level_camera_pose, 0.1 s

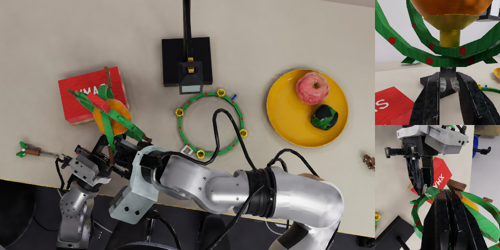R -115 599 90, -65 72 25, -67 -70 26, 0. L -137 694 157, 51 -26 82, 85 -2 -53, 16. Camera 828, 0 97 24, 100 0 0
R471650272435572525433430526000 L466674289551474582585498447016

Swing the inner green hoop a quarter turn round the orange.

R466650272435572524433430526000 L466674289551474582585498447000
